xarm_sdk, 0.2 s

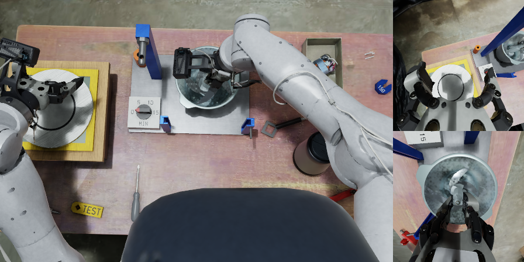R 503 0 118, 0 34 -94, 100 -4 -1, 22. L 459 349 267, 78 -20 -59, -26 -97 -1, 121. Camera 188 23 1067, 17 0 -98, 3 -100 0
right.set_servo_cartesian([502.7, 0.2, 117.6, -179.3, -19.9, 87.4])
right.set_gripper_position(156)
left.set_servo_cartesian([459.3, 349.3, 267.5, -179.0, -53.6, -15.9])
left.set_gripper_position(850)

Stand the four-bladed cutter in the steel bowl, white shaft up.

right.set_servo_cartesian([504.9, 0.0, 111.7, -179.5, -19.8, 87.3])
right.set_gripper_position(0)
